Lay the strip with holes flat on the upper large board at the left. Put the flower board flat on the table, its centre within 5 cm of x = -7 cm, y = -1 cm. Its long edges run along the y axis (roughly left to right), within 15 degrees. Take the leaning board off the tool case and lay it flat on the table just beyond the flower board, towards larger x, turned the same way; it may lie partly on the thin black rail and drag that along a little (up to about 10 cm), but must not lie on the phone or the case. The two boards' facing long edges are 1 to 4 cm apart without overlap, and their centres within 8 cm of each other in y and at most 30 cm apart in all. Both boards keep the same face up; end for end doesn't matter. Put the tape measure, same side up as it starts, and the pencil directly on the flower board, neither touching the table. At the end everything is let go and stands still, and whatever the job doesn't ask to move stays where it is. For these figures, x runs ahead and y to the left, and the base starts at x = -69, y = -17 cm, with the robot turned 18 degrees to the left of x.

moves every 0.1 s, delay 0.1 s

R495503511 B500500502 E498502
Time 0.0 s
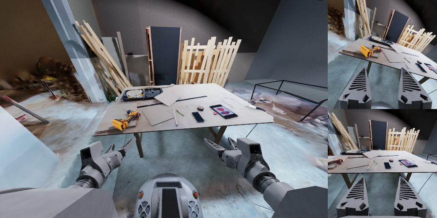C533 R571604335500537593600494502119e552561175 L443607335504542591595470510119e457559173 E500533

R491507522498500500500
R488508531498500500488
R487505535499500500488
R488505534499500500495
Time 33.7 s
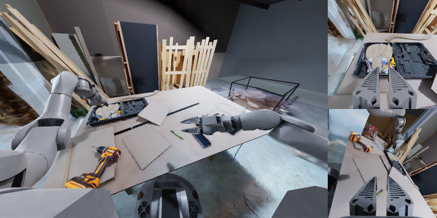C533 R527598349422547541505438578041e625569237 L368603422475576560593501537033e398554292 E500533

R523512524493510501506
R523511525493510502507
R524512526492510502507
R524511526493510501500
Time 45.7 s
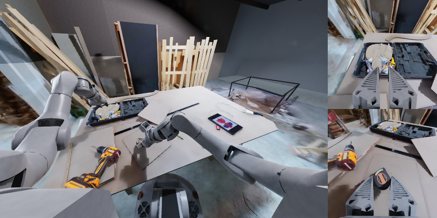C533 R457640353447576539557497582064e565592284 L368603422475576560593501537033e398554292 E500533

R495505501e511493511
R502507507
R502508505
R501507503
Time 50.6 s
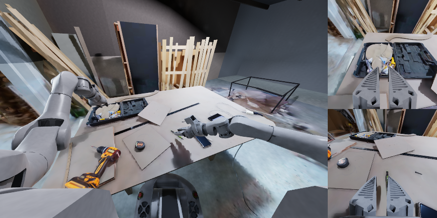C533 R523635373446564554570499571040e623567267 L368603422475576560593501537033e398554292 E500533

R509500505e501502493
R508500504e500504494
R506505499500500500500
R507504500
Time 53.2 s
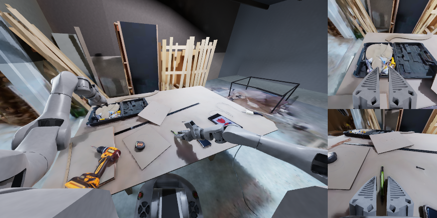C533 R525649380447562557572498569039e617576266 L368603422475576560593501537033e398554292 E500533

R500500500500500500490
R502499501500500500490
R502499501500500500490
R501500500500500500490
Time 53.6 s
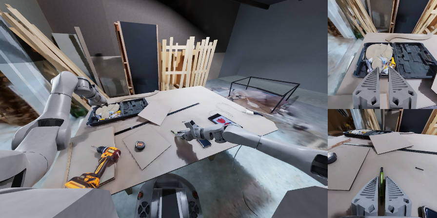C533 R525649381446562557572498569024e617576265 L368603422475576560593501537033e398554292 E500533

R501500501500500500490
R500500500500500500492
R500499500500500500494
R500499501500500500495
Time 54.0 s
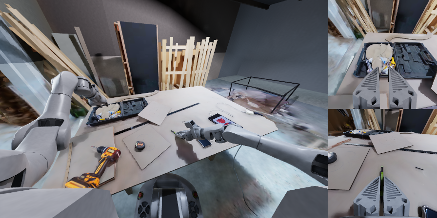C533 R526649381446562557572498569009e617576265 L368603422475576560593501537033e398554292 E500533

R500499500500500500495
R499488500500500500495
R499476500500500500495
R489472499501500499505
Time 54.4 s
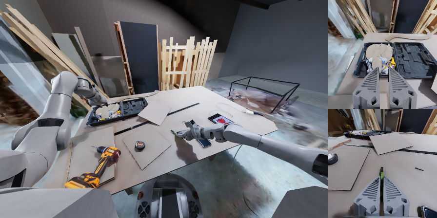C533 R525646380446562557572499569008e617576266 L368603422475576560593501537033e398554292 E500533

R477474497
R466484495
R462491495500501500500
R460497493
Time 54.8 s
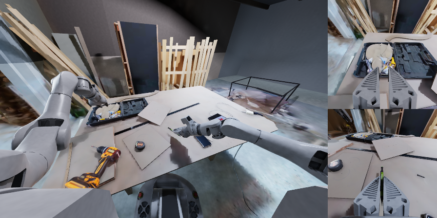C533 R517638379448563558573497569008e615577269 L368603422475576560593501537033e398554292 E500533

R459497493
R459497493e471521508
R460496493e469521507
R460498492
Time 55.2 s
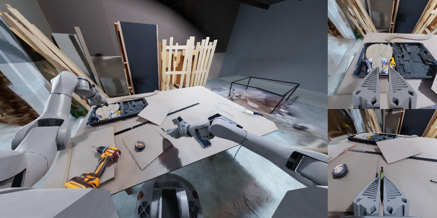C533 R502638377448563558573498568008e605584273 L368603422475576560593501537033e398554292 E500533

R460499493501501500500
R462499494
R462498495
R463498496
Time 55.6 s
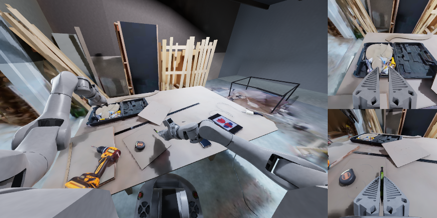C533 R487638373448562558574498568008e594590275 L368603422475576560593501537033e398554292 E500533

R465497497
R479497500
R485503500e482506500
R487509501500501498500e483506498
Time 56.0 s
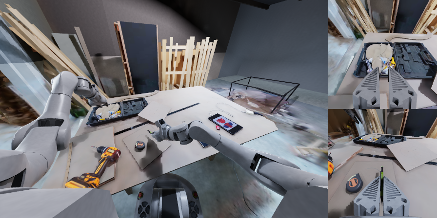C533 R476637372448562559574498568008e585593276 L368603422475576560593501537033e398554292 E500533

R484513496
R491507498
R498505502
R501507503
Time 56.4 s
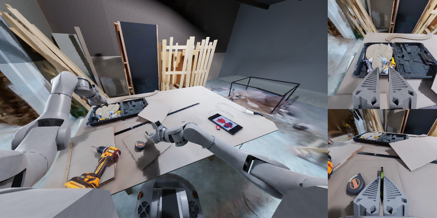C533 R471641371449563558574498567008e580595276 L368603422475576560593501537033e398554292 E500533

R500509502
R501509501
R501508500
R501506500
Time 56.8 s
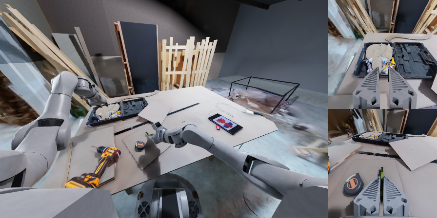C533 R471643372449563558574498567008e580595276 L368603422475576560593501537033e398554292 E500533

R501506500
R501507500
R501508500
R501506500
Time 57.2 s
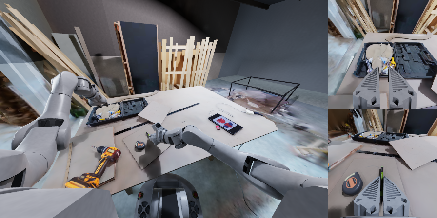C533 R471645372449563558574498567008e580595275 L368603422475576560593501537033e398554292 E500533

R501504500501500500522
R501503499501500500522
R501503499500500500515
hold
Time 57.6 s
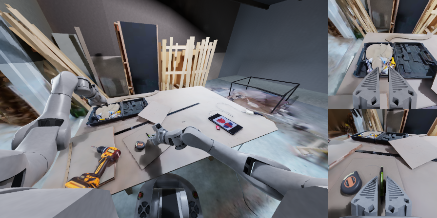C533 R472646372449563559574498567028e581595275 L368603422475576560593501537033e398554292 E500533

hold
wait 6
R502488498 L511505497501504499500
R504476495 L522511493502509498500
R507471494 L528516489501511498506
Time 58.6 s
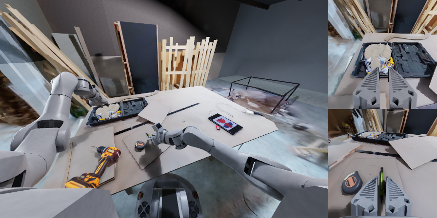C533 R472644371449563559574498567029e581595275 L372604422479575562594499533033e397555290 E500533

R509474494 L528518487501512498506
R511477495 L529517488502512497500e481495471
R520483495 L527519487502512498500e479490470
R530488496 L521518485501511499500
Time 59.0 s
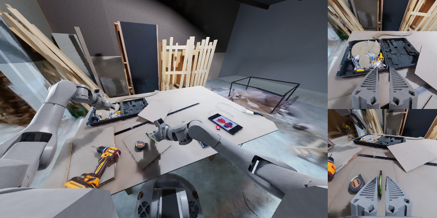C533 R476634370449562559574498567029e584594275 L386610418494574567598494516038e392557280 E500533

R534492497 L525518486501512499500
R535494496 L529519487501512498507
R537496496 L527519487502512498507e489490481
R538496497 L528519487502512498505e490489483
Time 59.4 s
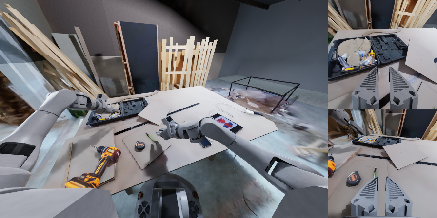C533 R490630370449562559574497567029e594591273 L397616414508572569600490499042e387555272 E500533

R523498497 L514511491501507499500
R522498497e516494490 L515511492500507499500
R528495497 L524514491501510499500
R536496497 L530517488502512498500
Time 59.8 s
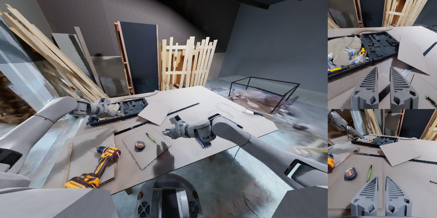C533 R501628369449562559574498567029e603587269 L407621410519570569598488486045e385553268 E500533

R523498498 L517511492501507499500
R522498497 L517512491501507499507
R528495497 L525514491502511498507
R536495497 L530519488502513498500
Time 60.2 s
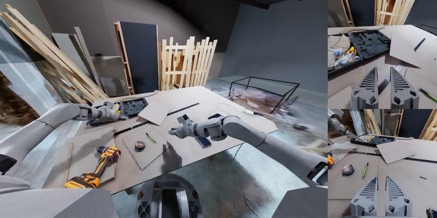C533 R512627370449562559574497567029e612582265 L416626407530568567595485473049e384553266 E500533

R522499496 L515510493501507499500
R522499496 L516510493501507499500
R528495497 L524514491502510498500
R537496497e519479481 L529517488502512497500
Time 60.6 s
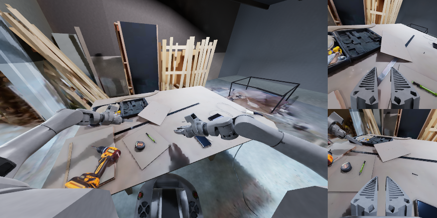C533 R523625370449562559574497567029e620574260 L426631404540566564590484460051e384553266 E500533

R524501496e508491486 L516510493501507498500
R523506495 L516509495501507499507
R530499498 L524511493502510498507
R539498499 L530512492502511497505
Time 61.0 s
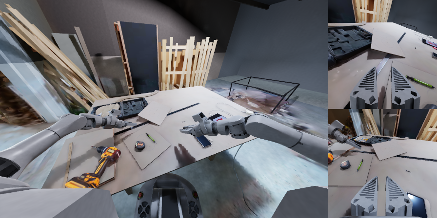C533 R534623370448562559574497567029e625568254 L435636400550564559584482448055e385555267 E500533

R523503495e502499486 L517506497502506498500
R522505494e497508485 L512503499502504499500
R528502495 L512505497501505499500
R537502495 L515507495501507499500
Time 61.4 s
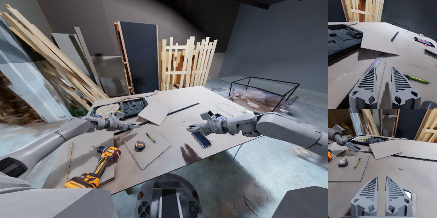C533 R546621370449562560574497567029e628565248 L443640397557561555578481440057e387557269 E500533

R523505495e497506487 L509502499501504499500
R522506494e494512488 L503499502e502505500
R529497498
R537498499
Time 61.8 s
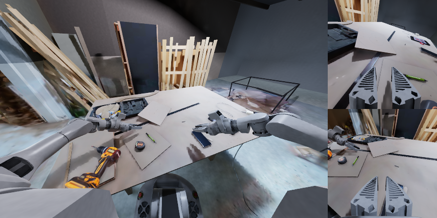C533 R557620369449562559574497567029e628565243 L446640397560560553575481436057e388559270 E500533

R522502497 L500502498
R520501498e496507493 L499502499
R523497499e496507493
R526497500
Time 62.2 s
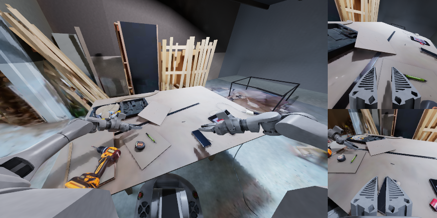C533 R567620369449563559574497568029e628564240 L446641397560560553575481436057e388559270 E500533

R521499499
R516498500
R512498500
R510498501
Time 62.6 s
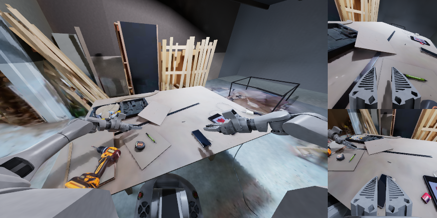C533 R575619369449563558574498567029e628565238 L446641396560560552575481436057e388559270 E500533

R509498501e497505499
R508498501e497506499
R507496503
R507495503
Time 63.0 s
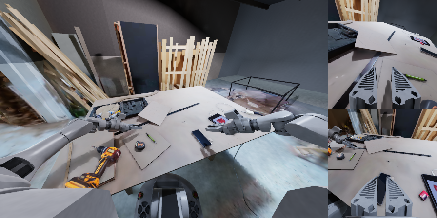C533 R578620368449563558574498567029e627566238 L446641396560560552575481436057e388559270 E500533

R507495503
R506496502
R505497502
R503498501
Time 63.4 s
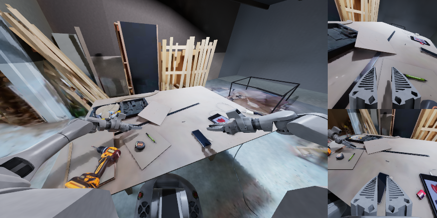C533 R580619369449563558574498567029e627566238 L446641397560560552575481436057e388559270 E500533

R501498501
R501498501
R500498501
R500498501
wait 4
L502508497
L504516495
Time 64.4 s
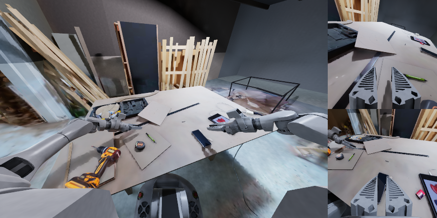C533 R580618369449563559574498567029e627566238 L446641397560560553575481436057e388559270 E500533

L506518493
L507516492
L507510491
L509507489
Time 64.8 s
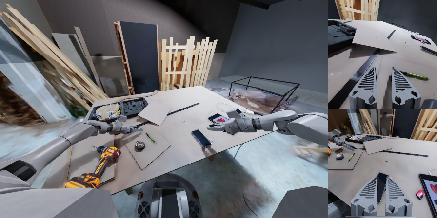C533 R580618369449563559574498567029e627566238 L448646395560560553575481437057e389561269 E500533

L511503488
L511502487
L513503483
L516503479
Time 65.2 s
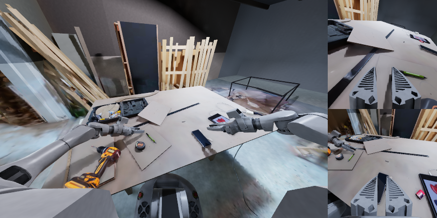C533 R580618369449563559574498567029e627566238 L452646391560560553575482436058e388562266 E500533

L518504477
L517505477
L517505478
L518505477
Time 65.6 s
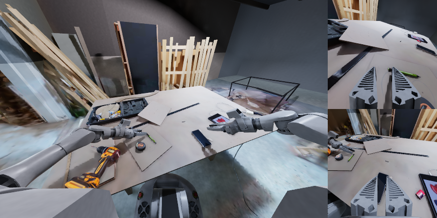C533 R580618369449563559574498567029e627566238 L458646385560560553575482436059e387562260 E500533

L518505477
L518505476e500505484
L518505476e500505484
L518505477
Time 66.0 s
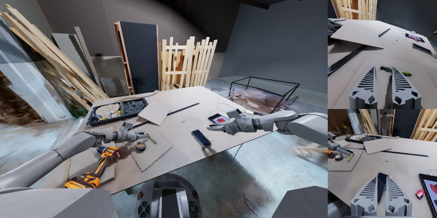C533 R580618369449563559574498567029e627566238 L464646378560560553575482436059e386563255 E500533

L512505484
L511505485
L512504484
L513504483
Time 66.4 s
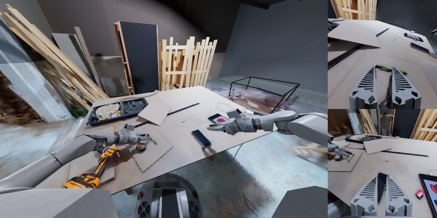C533 R580618369449563559574498567029e627566238 L468646374560560554575482436059e386563252 E500533

L509505487
L508505488
L508504488
L508504488
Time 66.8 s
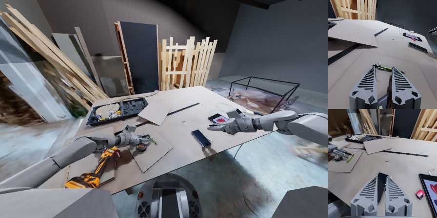C533 R580618369449563559574498567029e627566238 L470646371560560554575482436059e386563250 E500533

L507505489
L506505490
L507504489
L507504489
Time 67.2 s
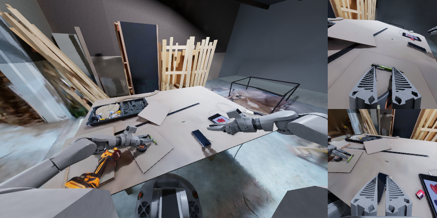C533 R580618369449563559574498567029e627566238 L472646369560560554575482436059e386564249 E500533

L506505491
L504505493
L503504493
L503504493
L503504493
L503504494
L503505494
L503505494
L503504494
L503504494
L503504494
L503505494
L503505494
L503504494
L502494495
L501483497
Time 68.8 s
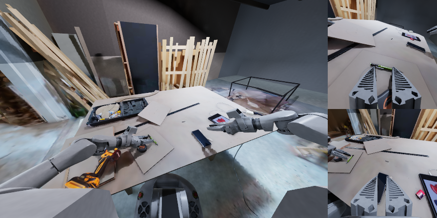C533 R580618369449563559574498567029e627566238 L473646368560560553575481436059e386563249 E500533

L491481508
L484486516
L478492525
L476497529501501500500
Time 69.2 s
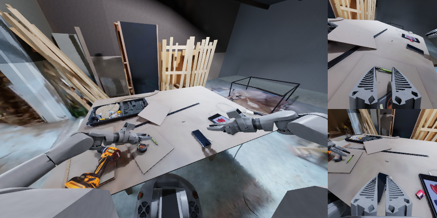C533 R580618369449563559574498567029e627566238 L469640371560560552575480436059e385560251 E500533

L476501529
L477498530
L482497526
L486498522
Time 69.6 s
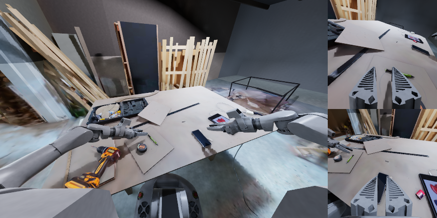C533 R580618369449563559574498567029e627566238 L460641381561560552574481435059e385560258 E500533

L489498517
L491498513500501500500
L493499510
L494499510
